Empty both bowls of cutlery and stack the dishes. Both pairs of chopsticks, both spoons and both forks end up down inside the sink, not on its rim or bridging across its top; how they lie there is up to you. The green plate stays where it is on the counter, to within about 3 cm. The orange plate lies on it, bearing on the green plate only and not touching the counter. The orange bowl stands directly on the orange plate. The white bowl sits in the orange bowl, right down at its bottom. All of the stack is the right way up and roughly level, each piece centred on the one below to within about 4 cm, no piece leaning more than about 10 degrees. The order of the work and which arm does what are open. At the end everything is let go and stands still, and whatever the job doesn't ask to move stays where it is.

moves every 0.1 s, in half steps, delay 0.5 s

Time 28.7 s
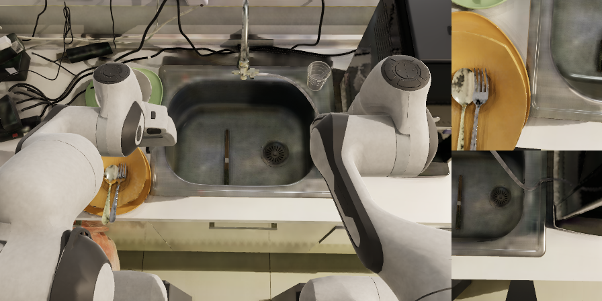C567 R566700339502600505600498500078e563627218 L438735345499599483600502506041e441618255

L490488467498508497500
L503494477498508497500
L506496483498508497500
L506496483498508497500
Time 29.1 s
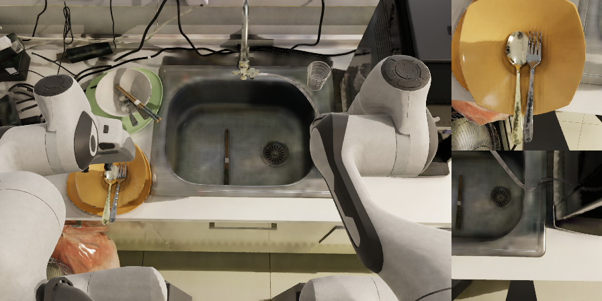C567 R566700339502600505600498500078e563627218 L418727332500598480600502509041e441620241

L506496483498508497500
L505494485498508497500
L505494488
L503494494
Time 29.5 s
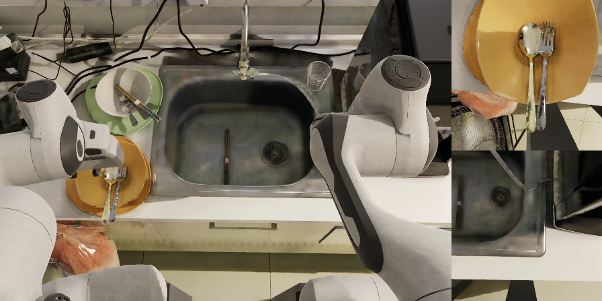C567 R566700339502600505600498500078e563627218 L416726330500598480600502509041e442621237

L502496496
hold
hold
hold
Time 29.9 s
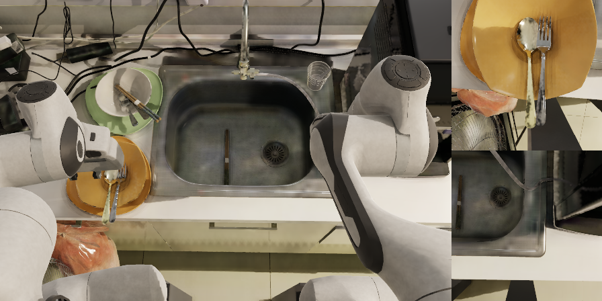C567 R566700339502600505600498500078e563627218 L417726328501598478600500506041e442621236

hold
L502502503
L502502503
L502502503
